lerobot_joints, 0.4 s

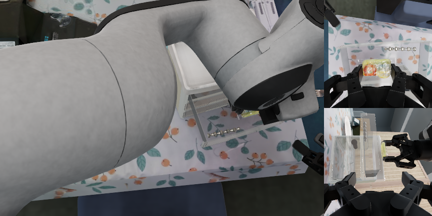R joints -33 35 -39 -145 66 60 42, 267 -393 167, 67 73 14, -10 -10 99, 85. L joints -36 18 -23 -108 8 124 61, 341 -265 217, 0 0 -100, -21 98 1, 50. Camera 109 -60 858, 34 -1 -94, -4 -100 0
{"right_j1.pos": -33.3, "right_j2.pos": 34.9, "right_j3.pos": -39.0, "right_j4.pos": -144.8, "right_j5.pos": 65.6, "right_j6.pos": 60.0, "right_j7.pos": 42.2, "right_grip.pos": 100, "left_j1.pos": -35.5, "left_j2.pos": 17.8, "left_j3.pos": -22.6, "left_j4.pos": -108.2, "left_j5.pos": 8.1, "left_j6.pos": 124.1, "left_j7.pos": 60.9, "left_grip.pos": 59}

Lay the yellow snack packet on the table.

{"right_j1.pos": -33.3, "right_j2.pos": 34.9, "right_j3.pos": -39.0, "right_j4.pos": -144.8, "right_j5.pos": 65.6, "right_j6.pos": 60.0, "right_j7.pos": 42.2, "right_grip.pos": 100, "left_j1.pos": -34.8, "left_j2.pos": 16.8, "left_j3.pos": -23.1, "left_j4.pos": -109.2, "left_j5.pos": 7.7, "left_j6.pos": 124.2, "left_j7.pos": 61.5, "left_grip.pos": 59}
